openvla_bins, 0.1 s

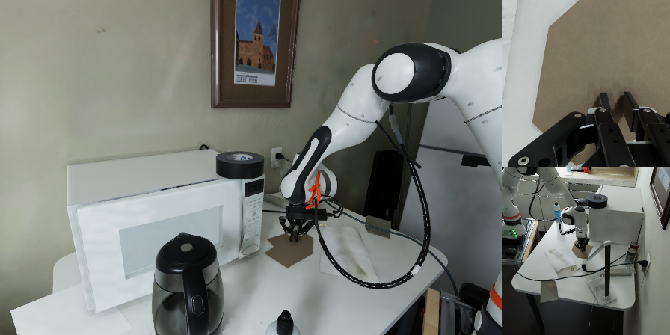R 165 273 943, -8 94 33, -100 -8 -2, 20. Camera 551, 4 -95 -30

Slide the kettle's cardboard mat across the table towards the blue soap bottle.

128 128 128 128 128 128 58
